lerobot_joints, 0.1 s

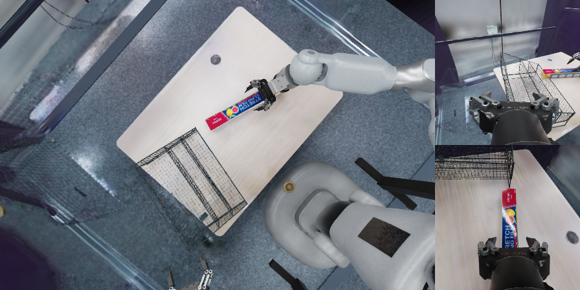R joints 2 46 -38 79 24 -38 -50, 596 -124 81, 26 44 -86, 93 -35 10, 76. L joints 130 -27 -105 -115 -65 34 31, 418 433 287, 75 -33 -57, -41 -91 -1, 101. Camera 547 120 1168, 3 -3 -100, -75 -66 0
{"right_j1.pos": 2.3, "right_j2.pos": 46.5, "right_j3.pos": -38.3, "right_j4.pos": 79.0, "right_j5.pos": 23.7, "right_j6.pos": -37.6, "right_j7.pos": -49.9, "right_grip.pos": 76, "left_j1.pos": 130.4, "left_j2.pos": -27.4, "left_j3.pos": -105.1, "left_j4.pos": -114.9, "left_j5.pos": -65.1, "left_j6.pos": 34.3, "left_j7.pos": 31.4, "left_grip.pos": 100}

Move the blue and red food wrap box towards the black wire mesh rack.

{"right_j1.pos": 1.2, "right_j2.pos": 48.3, "right_j3.pos": -39.1, "right_j4.pos": 77.3, "right_j5.pos": 23.0, "right_j6.pos": -36.5, "right_j7.pos": -48.6, "right_grip.pos": 76, "left_j1.pos": 130.4, "left_j2.pos": -27.4, "left_j3.pos": -105.1, "left_j4.pos": -114.9, "left_j5.pos": -65.1, "left_j6.pos": 34.3, "left_j7.pos": 31.4, "left_grip.pos": 100}
